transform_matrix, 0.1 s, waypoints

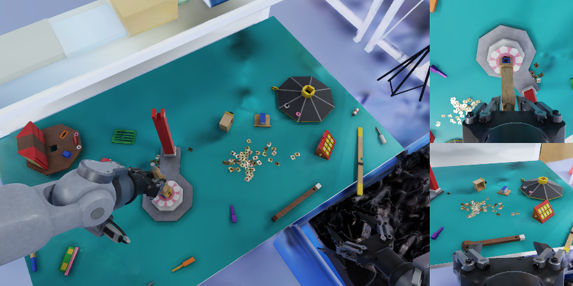R 295 -326 146, 78 22 -59, 27 -96 1, 90. L 454 122 162, 40 -29 -87, 59 81 0, 29. Camera 167 11 906, 45 -5 -89, -12 -99 0
right matrix: 0.564 0.274 0.779 0.295 0.170 -0.962 0.215 -0.326 0.808 0.011 -0.589 0.146; gripper: 0.090
left matrix: -0.701 0.588 0.403 0.454 0.513 0.809 -0.288 0.122 -0.495 0.005 -0.869 0.162; gripper: 0.029

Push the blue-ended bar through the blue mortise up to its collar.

left matrix: -0.701 0.590 0.401 0.442 0.515 0.807 -0.288 0.130 -0.494 0.005 -0.870 0.185; gripper: 0.028
